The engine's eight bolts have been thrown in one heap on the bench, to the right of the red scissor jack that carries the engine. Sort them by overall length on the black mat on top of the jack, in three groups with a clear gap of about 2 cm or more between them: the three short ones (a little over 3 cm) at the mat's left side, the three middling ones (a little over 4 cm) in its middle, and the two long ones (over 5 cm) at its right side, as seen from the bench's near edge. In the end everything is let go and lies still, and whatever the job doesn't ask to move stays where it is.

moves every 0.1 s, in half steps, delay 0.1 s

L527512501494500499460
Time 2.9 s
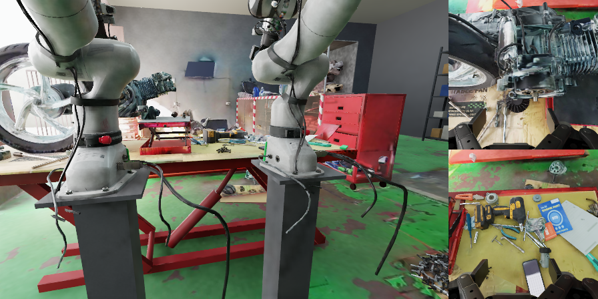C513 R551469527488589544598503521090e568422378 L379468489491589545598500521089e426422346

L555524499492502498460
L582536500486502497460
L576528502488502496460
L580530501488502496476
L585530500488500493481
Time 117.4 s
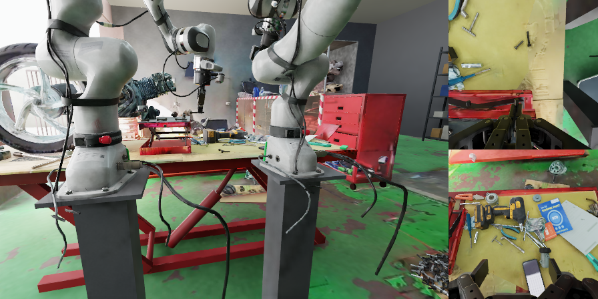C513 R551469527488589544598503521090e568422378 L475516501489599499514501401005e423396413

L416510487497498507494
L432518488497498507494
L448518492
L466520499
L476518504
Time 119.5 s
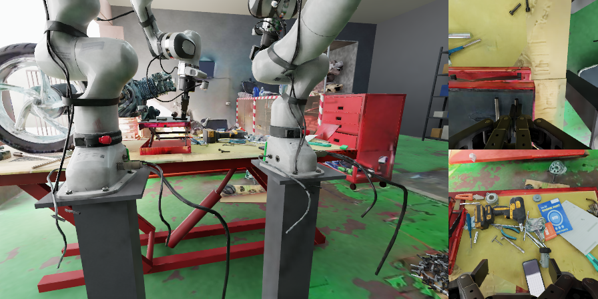C513 R551469527488589544598503521090e568422378 L458524498485599498515500401005e422396407

L506502508
L508498504
L507498503
L504496499
L502496496
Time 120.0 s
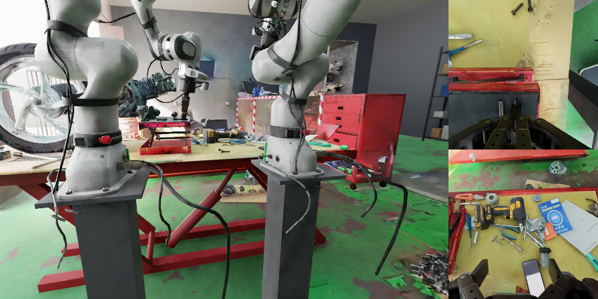C513 R551469527488589544598503521090e568422378 L458525499485599498515500401005e422396410

L499498496
L497498495
L495498496
L495498496
L495498496
L498498497
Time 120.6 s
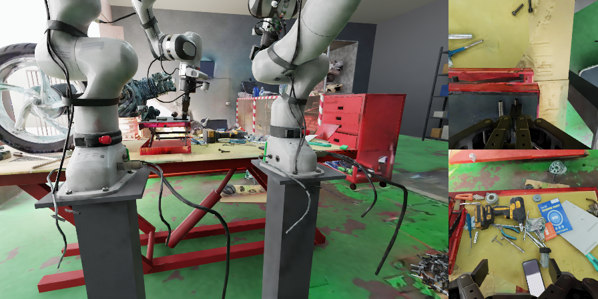C513 R551469527488589544598503521090e568422378 L459525499485599498515500401005e422396410

hold
hold
hold
L499498498501500502514
L497498499501500502507
L499498498501500502507
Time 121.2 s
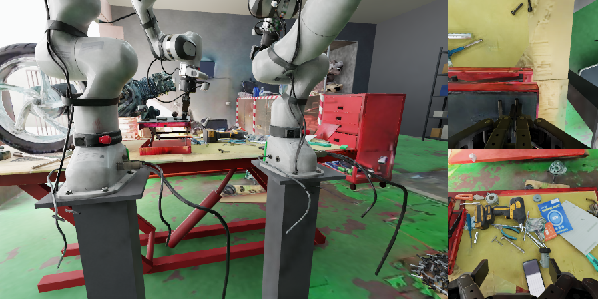C513 R551469527488589544598503521090e568422378 L459525499484599497515500401010e422396410

hold
hold
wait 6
L502480499
L503462501
L538444499501498497505
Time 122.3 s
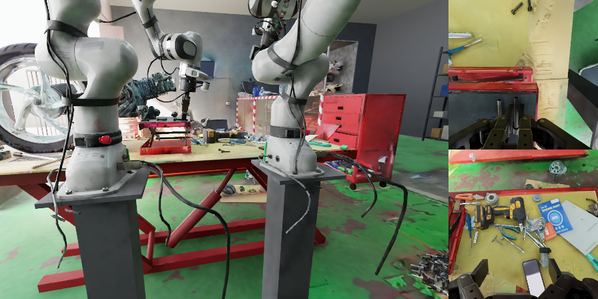C513 R551469527488589544598503521090e568422378 L458524499483599498515500401012e422396409

L574434498502496492505
L602458494500494490505
L614488490498494487500
L616516489495492486500
L588528491493494486500
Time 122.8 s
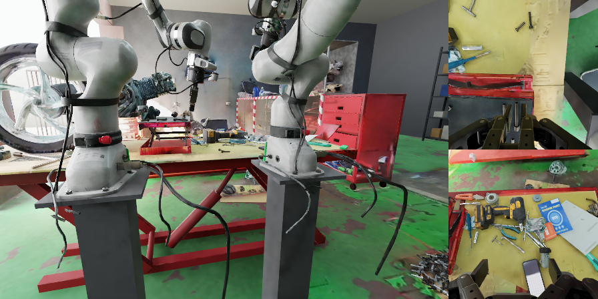C513 R551469527488589544598503521090e568422378 L469514498483599502516505401017e422396406

L584554499492492484500
L581574505490492482500
L585590508492490481500
L573580508492494484500
L569586509493494486500
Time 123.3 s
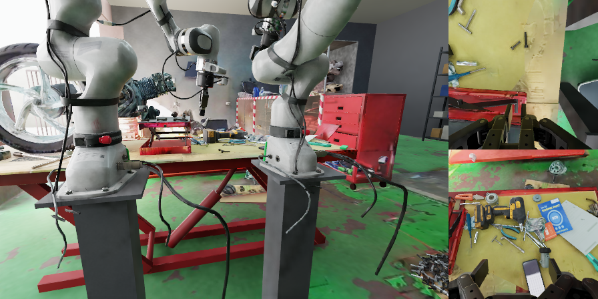C513 R551469527488589544598503521090e568422378 L481521496488599502520504402017e424396412

L565588514494494487500
L568596514497494488500
L559582513495496489500
L560586510495494489500
L558584511497494488500
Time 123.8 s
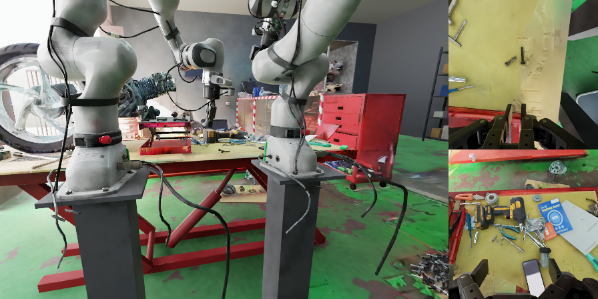C513 R551469527488589544598503521090e568422378 L489534497492600501523503403017e426399425

L555582513497494488500
L551578511498496489500
L539560512496496491500
L535554512497496492500
L531548513497496492500
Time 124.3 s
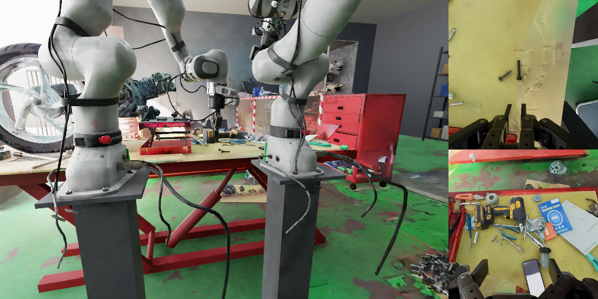C513 R551469527488589544598503521090e568422378 L495544497496600501525502403017e429402436

L531544513497496492500
L528544510497496492500
L527542511498498494500
L523538509497498495500
L523536509497498495500
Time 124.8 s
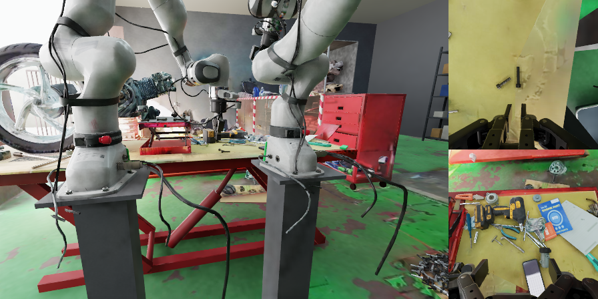C513 R551469527488589544598503521090e568422378 L498548497497600501526502404017e430404439

L524538510498498494500
L524538510498496494500
L521536510498496494500
L517532508497498495500
L516528509497498495500
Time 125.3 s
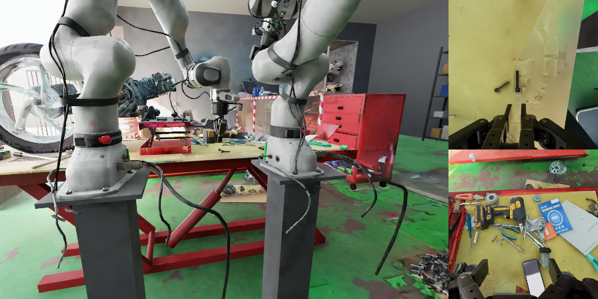C513 R551469527488589544598503521090e568422378 L499550497498600502527502404017e431406442

L514524510497498495500
L514524510
L513524508
L512524507
L509518503
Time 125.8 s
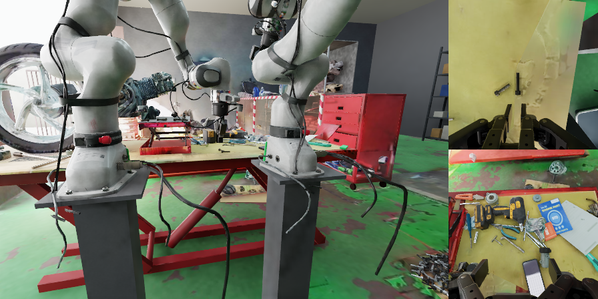C513 R551469527488589544598503521090e568422378 L500551498499600501528501404017e431407443

L507510503
hold
L500494500
L497492499
L494492499
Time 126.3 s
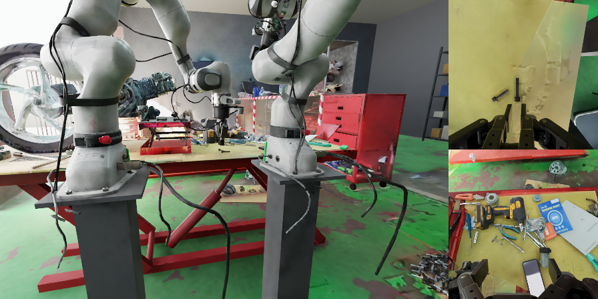C513 R551469527488589544598503521090e568422378 L502554498500600499528499404017e432409446

L494492499
L494492499
L494492499
L494492499
L494494499
L493494497
L492498496
L492500496
L493502493
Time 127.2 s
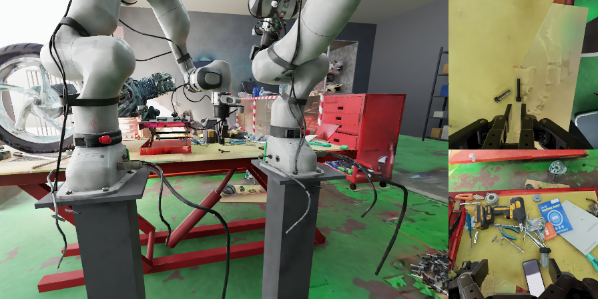C513 R551469527488589544598503521090e568422378 L502553499500600500528500404017e432408446

L494502495
L496500498
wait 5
L503516501
L507528503
L509538503
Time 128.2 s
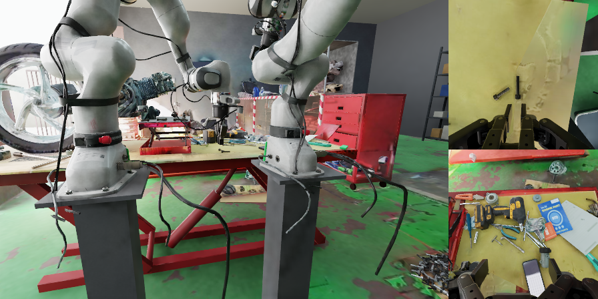C513 R551469527488589544598503521090e568422378 L501553498500600500528501404017e432408445

L514540503
L518544502
L521544503
L522544504
L523540506
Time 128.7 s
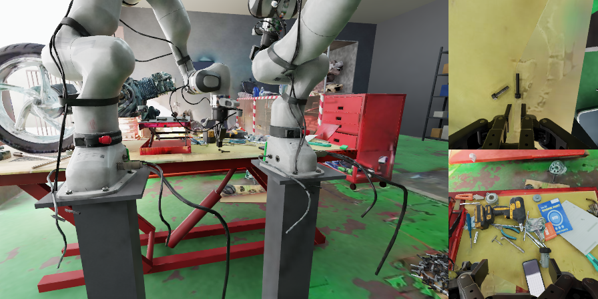C513 R551469527488589544598503521090e568422378 L499556498498600501526501404017e433409446

L523538506
L523538509
L523534509
L524532508
L526528509
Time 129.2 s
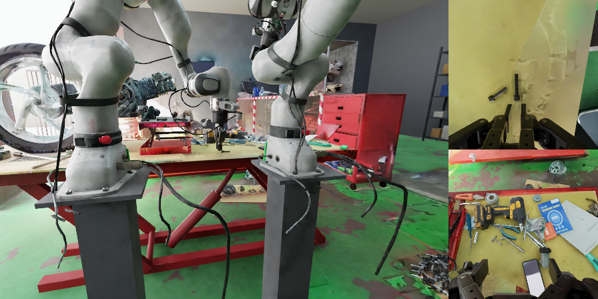C513 R551469527488589544598503521090e568422378 L499559498498600500526501404017e434410448

L526526509
L526524509
L526522509
L526522509
L526522509
L522522507
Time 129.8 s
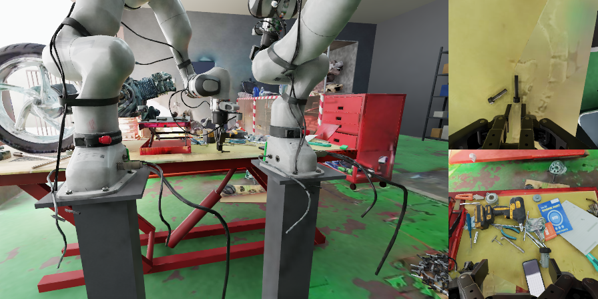C513 R551469527488589544598503521090e568422378 L500560498498600501527501404017e434411449

L515518504
L508512504
L502504503
L498496501
L500500500
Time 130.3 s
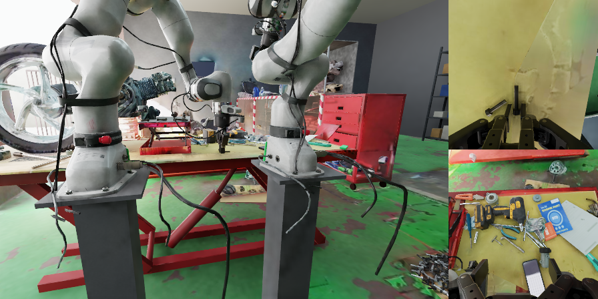C513 R551469527488589544598503521090e568422378 L503564499500600500528500404017e436414452

hold
hold
hold
L500500500500500500483
L500500500500500500483
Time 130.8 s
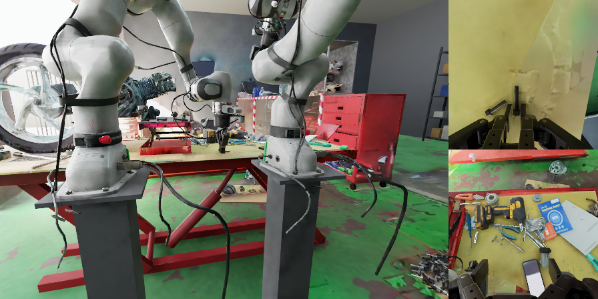C513 R551469527488589544598503521090e568422378 L503564499500600500528500404017e436414452

L500500500500500500483
L497498499500500500489
L497498499500500500489
L497498499500500500489
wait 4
L494480499
L493462500
L486432497500508500490
L477404494500516500490
L463396489498520501490
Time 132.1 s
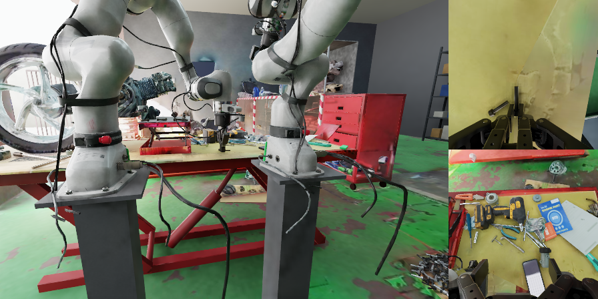C513 R551469527488589544598503521090e568422378 L503561500501600501527500404010e435413451

L450400480498522501490
L446422474498518504490
L449442467498516504490
L460462466497510502490
L471476469496506501490
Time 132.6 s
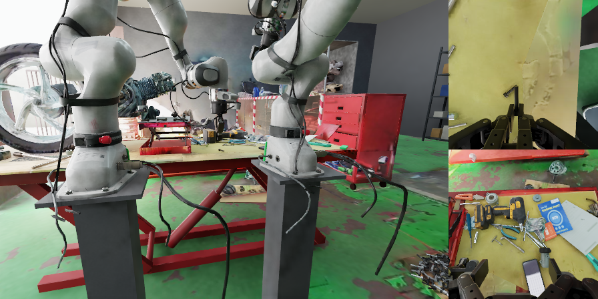C513 R551469527488589544598503521090e568422378 L499548502501600502517502401010e430406443

L478482471494504502490
L483486475496504501490
L486484476
L486484476
L485484478
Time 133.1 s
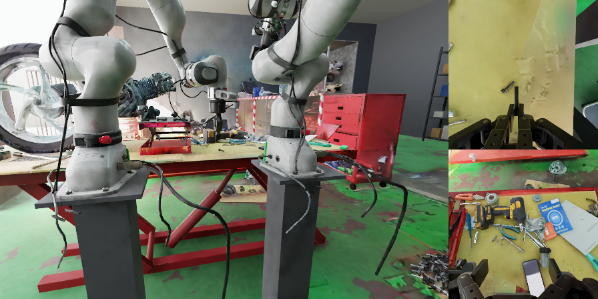C513 R551469527488589544598503521090e568422378 L498548500501600501515501401010e429405441

L487486487
L491490494
L496496498
hold
L504504502
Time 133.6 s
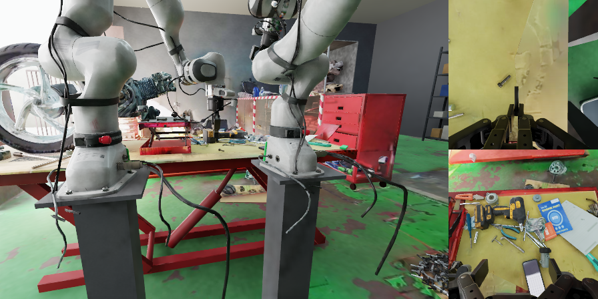C513 R551469527488589544598503521090e568422378 L495545498500600501514501401010e428403437

L504504502
L505504504
L505504504
L505504504
L505504504
L505504504
L505504504
L492462503
L478420503
L461380503
L446348503
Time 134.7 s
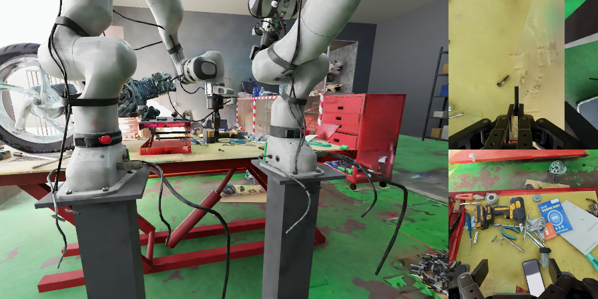C513 R551469527488589544598503521090e568422378 L495542498502600497515497401010e428402434

L423344497506500505490
L406350489509500506490
L393392485509500506490
L382432483508498504490
L380464480505498504490
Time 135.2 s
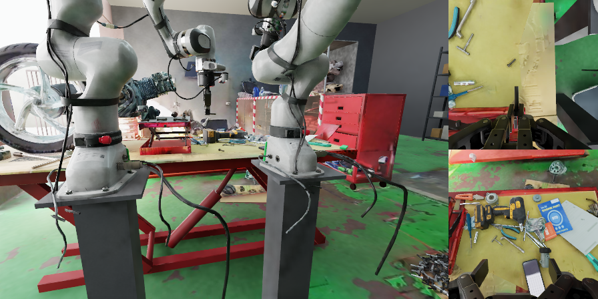C513 R551469527488589544598503521090e568422378 L484517499501600498514498401010e424396412

L382486479
L384494479
L387496480
L386494478
L386492478506498501490
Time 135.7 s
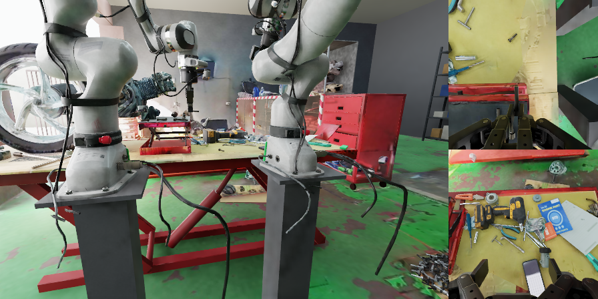C513 R551469527488589544598503521090e568422378 L465516497501600498513498401010e420396400

L388492477506498501490
L389492476506498501490
L389494476506498501490
L394496475
L421496479504498502490
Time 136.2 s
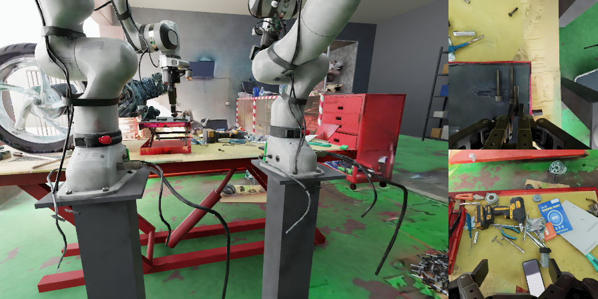C513 R551469527488589544598503521090e568422378 L446516495501600498514498401010e418396393

L432504481505498504490
L441510484505498504490
L442514486505500504490
L444514489506500505490
L452516494506500505490
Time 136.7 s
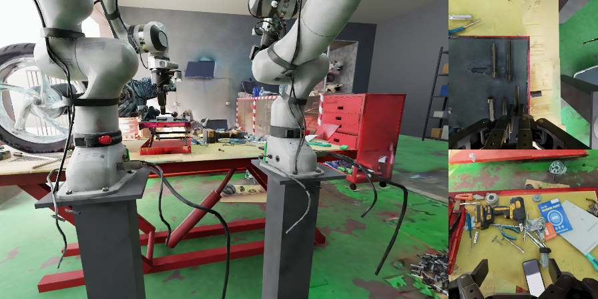C513 R551469527488589544598503521090e568422378 L436518492503600497515496401010e417397389

L463516496507500507490
L469516497507500507490
L472516497507500507490
L473516499506502505490
L476518500506502505490
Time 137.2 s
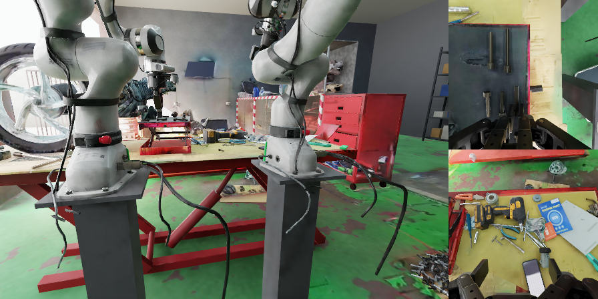C513 R551469527488589544598503521090e568422378 L433521491503600498515497401010e417397390

L478516503504502507490
L481514503504500507490
L481510503504500507490
L482510505504500507490
L483508504504502507490
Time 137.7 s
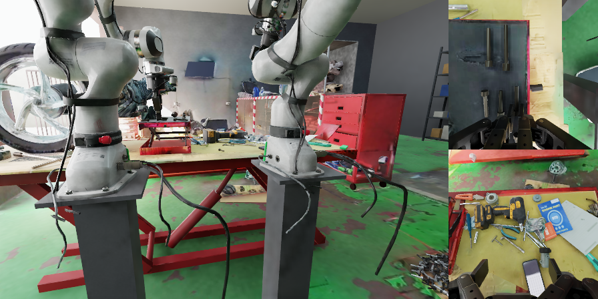C513 R551469527488589544598503521090e568422378 L432523491503600498515498401010e417397390

L483508504503502505490
L483506504503502505490
L485506503502500506490
L487504502
L494502502
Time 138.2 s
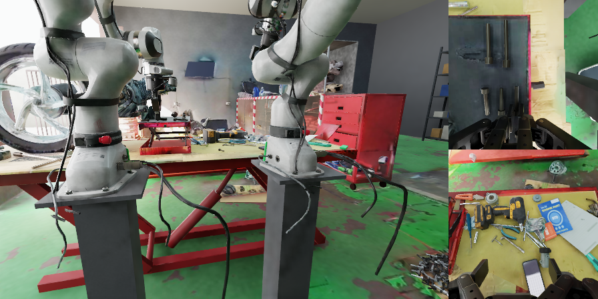C513 R551469527488589544598503521090e568422378 L431524491501600500514500401010e417397390

hold
hold
hold
L503500501500498500514
L503500501500500500507
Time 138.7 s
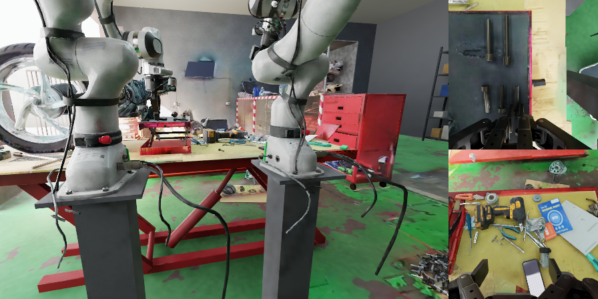C513 R551469527488589544598503521090e568422378 L430524491500600500515500401010e417397390

L503500501500500500507
hold
hold
hold
hold
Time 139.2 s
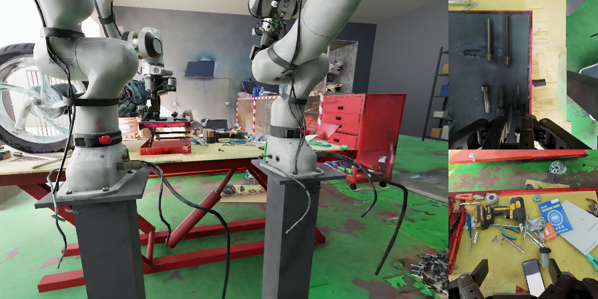C513 R551469527488589544598503521090e568422378 L430524492500600500515500401017e417397390

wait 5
L504484502
L507466503
L536448510500508500500
L564434512500518500500
L585442515500524500500
L595456515498528501500
L597474514497526499500
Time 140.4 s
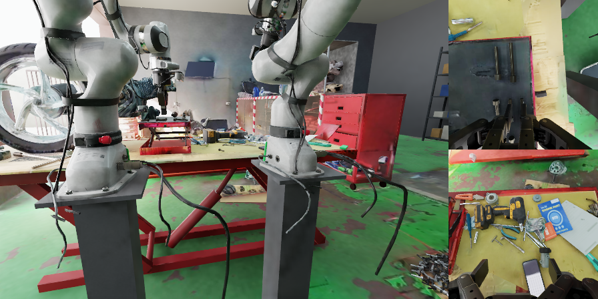C513 R551469527488589544598503521090e568422378 L439517495500600502507502400017e417397390

L595488515496526501500
L596496520494526499500
L597498521494526499500
L597500526494528499500
L597502529494528499500
